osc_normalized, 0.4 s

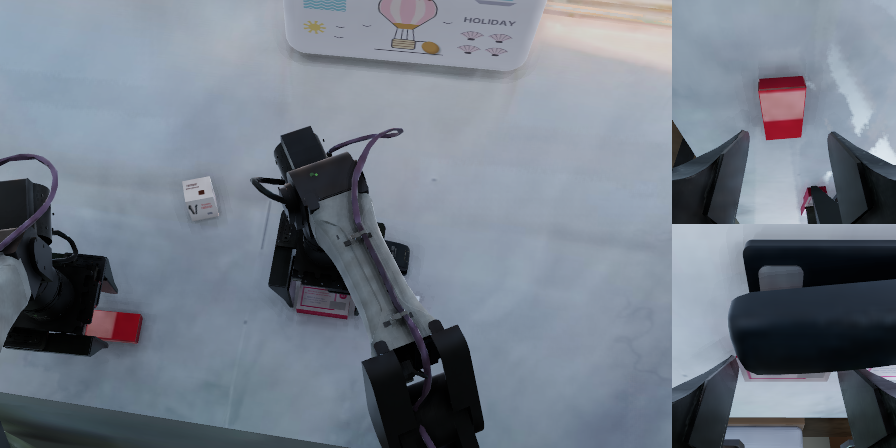R 394 25 15, -1 0 -100, 2 -100 0, 80. L 317 293 45, 10 3 -99, 99 6 10, 64. Camera 47 -45 1033, 41 7 -91, 16 -99 0

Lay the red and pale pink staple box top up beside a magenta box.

[-0.007, -0.005, 0.214, 0.047, -0.079, 0.000, -0.83, -0.004, -0.006, -0.140, -0.031, 0.111, 0.010, -0.45]
